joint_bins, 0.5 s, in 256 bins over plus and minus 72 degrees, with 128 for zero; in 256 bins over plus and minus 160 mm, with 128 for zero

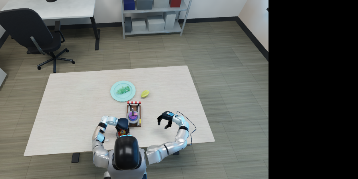R joints -48 -83 63 43 31 -65 31, 229 -259 150, -63 52 -58, 64 76 -1, 38, tips -56 58 113, -53 104 120, -62 49 36. L joints -57 24 -33 42 49 -77 -17, 231 42 78, -17 9 -98, -38 -93 -2, 46, tips 4 53 125, 5 109 132, 42 42 54. Camera -154 -32 1215, 56 -3 -83, -7 -100 -1

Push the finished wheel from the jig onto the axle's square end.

128 128 128 128 128 128 128 112 128 128 128 128 128 128 128 128 128 126 130 119 129 134 132 143 138 128 128 128 128 128 128 128 128 128
